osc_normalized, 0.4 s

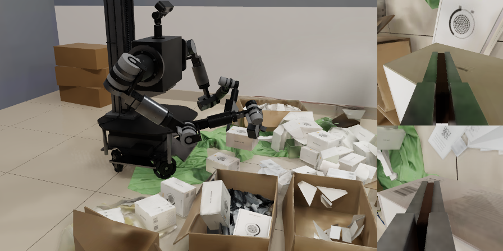R 628 57 240, 10 62 -78, -14 -76 -63, 0. L 451 101 238, -3 -63 -77, 14 76 -63, 0. Base. Camera 761 -1759 947, -27 90 -34, 96 28 0

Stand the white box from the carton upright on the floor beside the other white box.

[-0.129, 0.398, -0.203, 0.002, 0.007, -0.169, 1.00, -0.091, 0.513, -0.204, 0.009, -0.003, -0.177, 1.00, -0.001, 0.002, 0.004]
